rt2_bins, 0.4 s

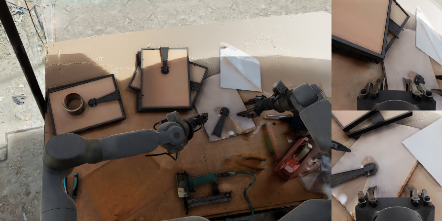R 533 -430 18, 27 48 -83, 71 -68 -17, 65. L 526 -256 26, 47 -54 -70, -3 -80 60, 42. Camera 103 -37 1207, 37 -6 -93, -15 -99 0

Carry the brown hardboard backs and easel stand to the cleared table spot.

0 89 114 131 128 127 122 78 102 115 130 128 129 101 140
